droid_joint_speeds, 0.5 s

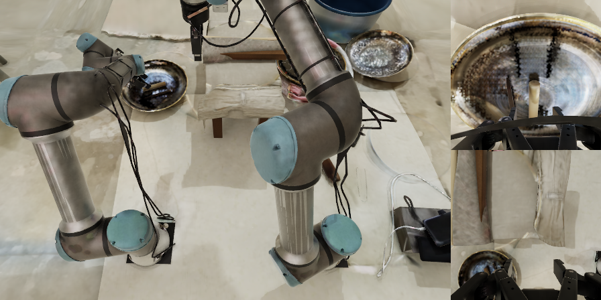R joints 117 -65 45 -71 -88 -65, 510 123 421, -1 4 -100, -100 -4 0, 69. L joints 99 -53 85 -130 -121 75, 710 412 79, 19 -49 -85, 93 38 -1, 62. Camera -175 19 986, 50 2 -87, 2 -100 -1

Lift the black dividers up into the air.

[0.00, 0.00, 0.00, 0.00, 0.00, 0.00, 0.21, 0.00, -0.01, -0.01, 0.03, 0.00, 0.00, 0.30]
